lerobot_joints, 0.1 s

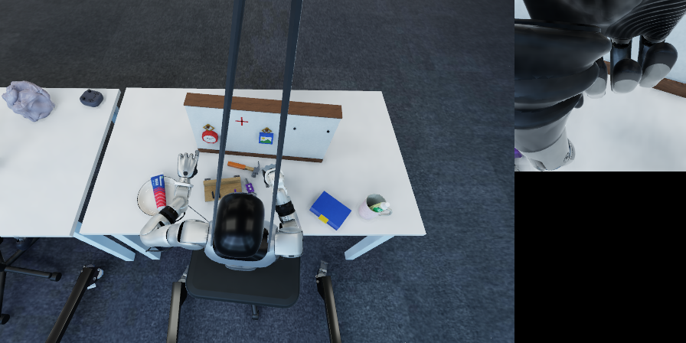R joints -19 -9 18 -12 -83 2 75, 305 -64 71, -24 28 -93, 94 30 -15, 38, tips -38 68 132, -37 120 130, -32 75 77, -47 78 73, -57 81 60. L joints 3 59 -29 -15 46 32 29, 344 232 149, 79 -13 -60, 59 -12 80, 32, tips 13 75 132, 11 120 131, 14 81 76, 29 84 75, 42 84 66. Camera -196 -47 1057, 48 3 -88, 9 -100 2
{"right_j1.pos": -19.4, "right_j2.pos": -8.7, "right_j3.pos": 18.1, "right_j4.pos": -12.5, "right_j5.pos": -83.1, "right_j6.pos": 2.4, "right_j7.pos": 75.3, "right_grip.pos": 45, "right_thumb_x.pos": -38.5, "right_thumb_y.pos": 68.3, "right_thumb_z.pos": 131.6, "right_index_x.pos": -37.3, "right_index_y.pos": 119.5, "right_index_z.pos": 130.0, "right_middle_x.pos": -32.4, "right_middle_y.pos": 75.1, "right_middle_z.pos": 77.3, "right_ring_x.pos": -47.2, "right_ring_y.pos": 78.0, "right_ring_z.pos": 73.1, "right_little_x.pos": -57.0, "right_little_y.pos": 80.8, "right_little_z.pos": 59.9, "left_j1.pos": 3.0, "left_j2.pos": 58.7, "left_j3.pos": -28.7, "left_j4.pos": -14.8, "left_j5.pos": 46.0, "left_j6.pos": 32.2, "left_j7.pos": 28.5, "left_grip.pos": 38, "left_thumb_x.pos": 12.8, "left_thumb_y.pos": 75.1, "left_thumb_z.pos": 132.1, "left_index_x.pos": 10.6, "left_index_y.pos": 120.1, "left_index_z.pos": 130.7, "left_middle_x.pos": 13.9, "left_middle_y.pos": 81.5, "left_middle_z.pos": 76.4, "left_ring_x.pos": 29.1, "left_ring_y.pos": 83.9, "left_ring_z.pos": 74.8, "left_little_x.pos": 42.4, "left_little_y.pos": 84.5, "left_little_z.pos": 66.2}

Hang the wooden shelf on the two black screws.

{"right_j1.pos": -19.4, "right_j2.pos": -8.7, "right_j3.pos": 18.1, "right_j4.pos": -12.5, "right_j5.pos": -83.1, "right_j6.pos": 2.4, "right_j7.pos": 75.3, "right_grip.pos": 43, "right_thumb_x.pos": -38.4, "right_thumb_y.pos": 68.1, "right_thumb_z.pos": 131.7, "right_index_x.pos": -37.3, "right_index_y.pos": 119.8, "right_index_z.pos": 130.0, "right_middle_x.pos": -32.4, "right_middle_y.pos": 75.1, "right_middle_z.pos": 77.3, "right_ring_x.pos": -47.2, "right_ring_y.pos": 78.0, "right_ring_z.pos": 73.1, "right_little_x.pos": -57.0, "right_little_y.pos": 80.8, "right_little_z.pos": 59.9, "left_j1.pos": 5.6, "left_j2.pos": 60.8, "left_j3.pos": -23.0, "left_j4.pos": -10.0, "left_j5.pos": 42.8, "left_j6.pos": 22.7, "left_j7.pos": 43.3, "left_grip.pos": 42, "left_thumb_x.pos": 12.9, "left_thumb_y.pos": 75.4, "left_thumb_z.pos": 131.9, "left_index_x.pos": 10.7, "left_index_y.pos": 119.6, "left_index_z.pos": 130.6, "left_middle_x.pos": 13.9, "left_middle_y.pos": 81.5, "left_middle_z.pos": 76.4, "left_ring_x.pos": 29.1, "left_ring_y.pos": 83.9, "left_ring_z.pos": 74.8, "left_little_x.pos": 42.4, "left_little_y.pos": 84.5, "left_little_z.pos": 66.2}
